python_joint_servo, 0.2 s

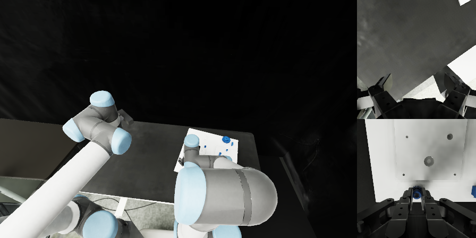R joints -179 -88 139 -140 -90 16, 359 -110 39, 0 0 -100, -27 -96 0, 14. L joints -204 -117 115 -90 -89 18, 335 247 307, 3 0 -100, -68 -74 -2, 85. Camera -127 -43 964, 70 1 -71, 3 -100 3
right.servo_j([-3.125, -1.543, 2.425, -2.452, -1.568, 0.286])
right.gripper.move(0.014)
left.servo_j([-3.569, -2.035, 2.015, -1.570, -1.558, 0.313])
left.gripper.move(0.085)

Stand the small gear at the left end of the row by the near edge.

right.servo_j([-3.128, -1.566, 2.413, -2.416, -1.568, 0.283])
right.gripper.move(0.027)
